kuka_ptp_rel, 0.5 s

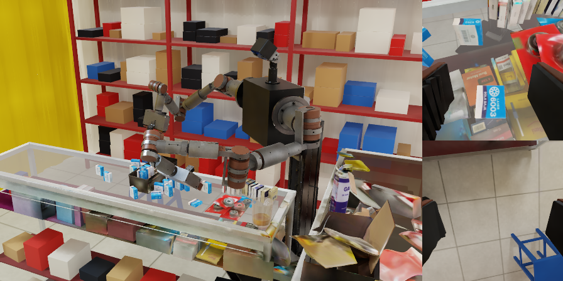R joints -62 44 97 -118 56 126 -8, 460 -446 14, 25 2 -97, 62 -77 14, 72. L joints 2 61 -12 -38 -126 123 115, 469 358 92, -66 -37 -65, -49 87 0, 51. Camera 896 1742 801, -32 -88 -34, -94 34 0

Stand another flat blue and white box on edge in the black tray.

L: PTP_REL {A1 2.11, A2 -0.27, A3 0.22, A4 -0.75, A5 1.09, A6 -2.16, A7 0.97}
L: GRIP(49.6)
